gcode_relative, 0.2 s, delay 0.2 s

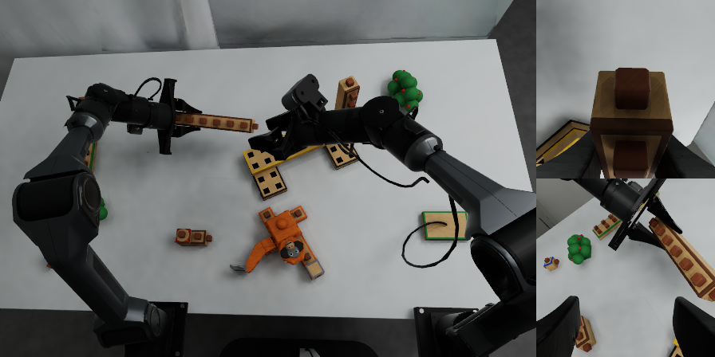R 338 58 243, 17 88 -45, 80 -39 -46, 64. L 450 240 107, 32 -59 -74, 87 -12 48, 31. Camera -2 -2 869, 37 8 -93, 2 -100 -8

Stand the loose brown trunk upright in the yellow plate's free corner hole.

T1 G91 G1 X11.9 Y2.2 Z-12.4 A0.2 B1.6 C-0.9 S65.1
T2 G91 G1 X-0.6 Y-8.6 Z3.9 A0.3 B-1.8 C-2.6 S0.0
